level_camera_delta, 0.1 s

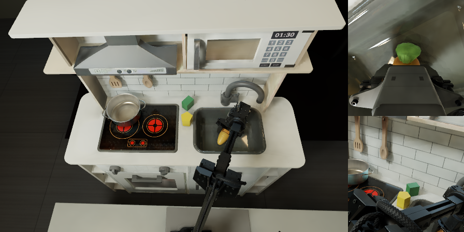R 139 775 363, -21 98 -5, 85 15 -51, 37. Camera 797, -6 87 49, 100 7 0

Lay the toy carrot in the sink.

R500500500500500500463
